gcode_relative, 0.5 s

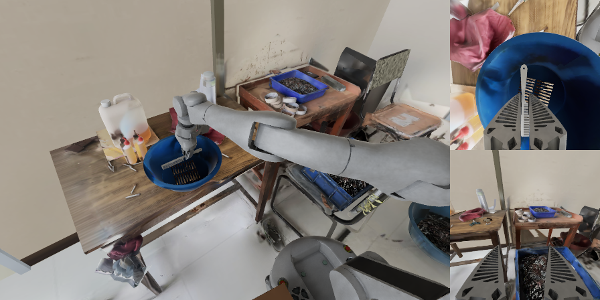R 335 -248 122, 92 3 -38, 3 -100 -1, 119. L 648 568 113, 31 6 -95, -93 -19 -31, 18. Camera -70 685 792, 68 -29 -68, -40 -92 0

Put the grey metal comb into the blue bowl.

T1 G91 G1 X0.0 Y0.0 Z0.0 A0.0 B0.0 C0.0 S118.7
T2 G91 G1 X-6.3 Y0.3 Z-53.3 A0.0 B0.0 C0.0 S0.0
